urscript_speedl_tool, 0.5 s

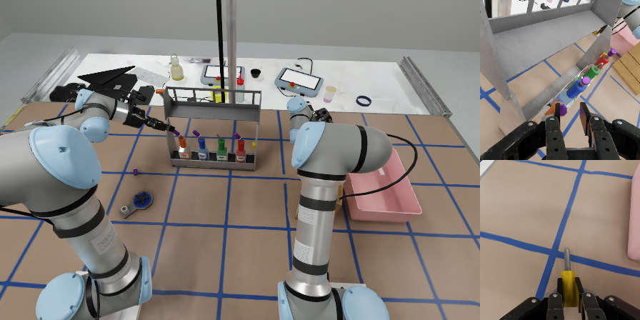R 406 903 852, 55 82 14, 25 0 -97, 18. L -271 717 740, 76 60 23, 55 -41 -73, 28. Camera 949, 1 78 63, 100 -1 0

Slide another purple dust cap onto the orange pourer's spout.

speedl(in_tool([0.000, 0.000, 0.000, 0.00, 0.00, 0.00]), a=5) # right
rq_move(255) # right
speedl(in_tool([0.004, 0.005, -0.028, 0.00, 0.00, 0.00]), a=5) # left
rq_move(173) # left
